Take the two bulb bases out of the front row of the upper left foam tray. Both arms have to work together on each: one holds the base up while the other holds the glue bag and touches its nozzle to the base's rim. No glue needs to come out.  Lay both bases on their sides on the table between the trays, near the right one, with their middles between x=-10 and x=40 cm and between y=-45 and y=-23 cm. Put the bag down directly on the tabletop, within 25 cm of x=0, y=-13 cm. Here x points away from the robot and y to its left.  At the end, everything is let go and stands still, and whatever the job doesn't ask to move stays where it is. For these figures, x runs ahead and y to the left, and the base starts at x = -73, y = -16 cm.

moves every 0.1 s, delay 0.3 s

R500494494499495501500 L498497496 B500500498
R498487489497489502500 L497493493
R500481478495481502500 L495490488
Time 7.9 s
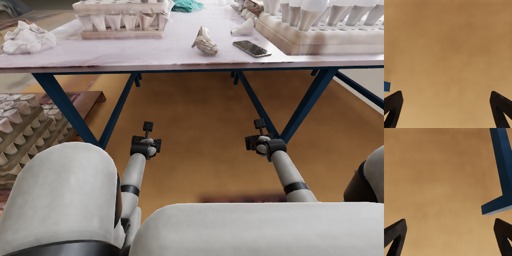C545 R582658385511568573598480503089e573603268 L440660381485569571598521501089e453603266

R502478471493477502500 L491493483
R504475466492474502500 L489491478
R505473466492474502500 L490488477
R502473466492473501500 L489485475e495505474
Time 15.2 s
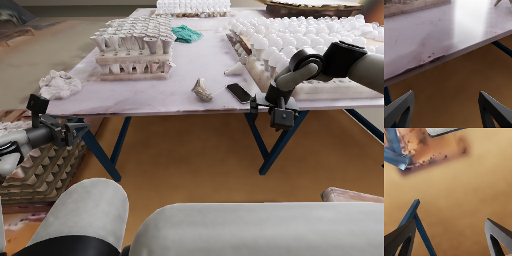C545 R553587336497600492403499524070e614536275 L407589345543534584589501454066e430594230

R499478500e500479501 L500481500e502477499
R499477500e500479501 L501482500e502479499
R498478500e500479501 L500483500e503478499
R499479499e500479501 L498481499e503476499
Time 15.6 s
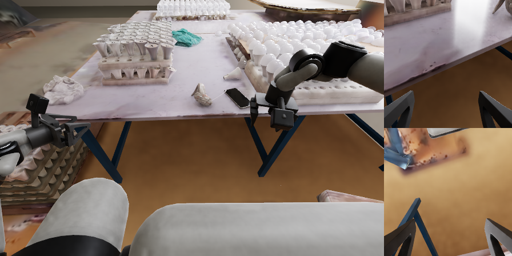C545 R553587336497600492403499524070e614536275 L407589345543533584589501454066e430594230

R499478499e500478501 L499481499e503477499
R499477500e500478501 L500481500e502478499
R499478500e500479501 L499482500e503478499
R499478500e500479501 L500481500e503476499
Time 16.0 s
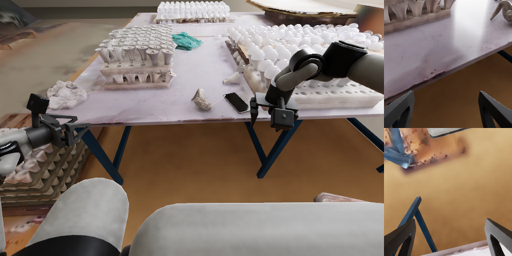C545 R553587336497600492403499524070e614536275 L407589345543534584589501454066e430594230

R499478499e500479501 L500481500e503477499
R499478500e500479501 L499482500e504477499
R499479499e500479501 L499481500e504475499
R499478500e500478501 L500480500e503476499
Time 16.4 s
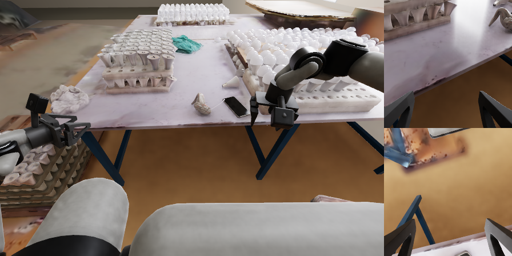C545 R553586336497600492403499524070e614535275 L407588345543533584589501454066e430593230

R499477500e500478501 L500480499e503478499
R499478500e500479501 L499482499e503478499
R499479499e500479501 L499482500e503476499
R499478499e500478501 L500481500e503477499
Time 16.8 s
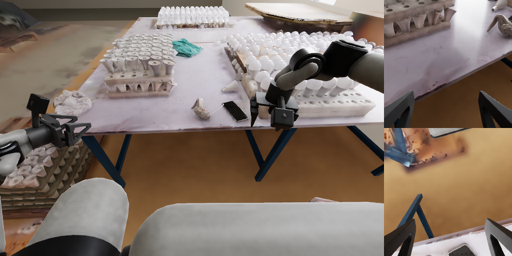C545 R553586336497600492403499524070e614535275 L407588345543533584589501454066e430593230

R499477500e500479501 L499482499e504478499
R499478499e500479501 L499481499e504476499
R499479499e500479501 L499481500e503477499
R499485500e500485501 L500489500e502485499
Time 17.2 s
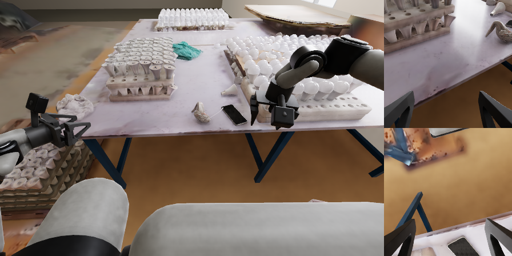C545 R553586336497600493403499524070e614535276 L407588345543533584589501454066e430594230

R499492500e500493501 L500497500e503492499
Re500498501 Le504495499
Re500500501 Le504496499
Re500500501 Le504496499
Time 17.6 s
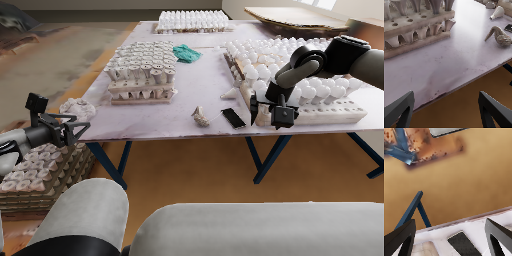C545 R553585336497600493403499523070e614535276 L407588345543533584589501454066e430593230

Le504496499
Le504496500
Le504496500
Le504496500
Le504496500
